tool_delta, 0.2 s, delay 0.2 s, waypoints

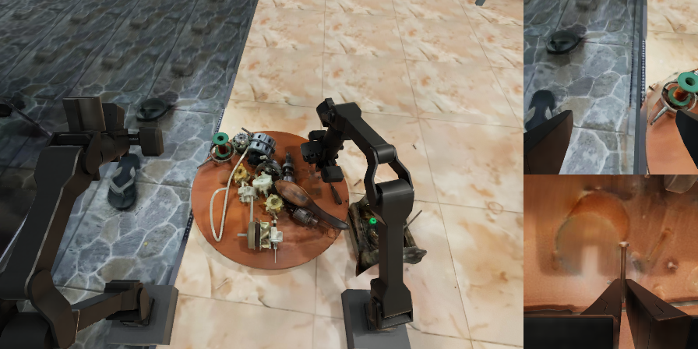R 187 764 524, -15 99 -3, -16 1 99, 1. L -312 528 458, 1 62 79, 100 -1 -1, 69. Camera 823, 0 84 55, 100 0 0

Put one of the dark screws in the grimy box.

R444444475491500556499 L499500500500500500501
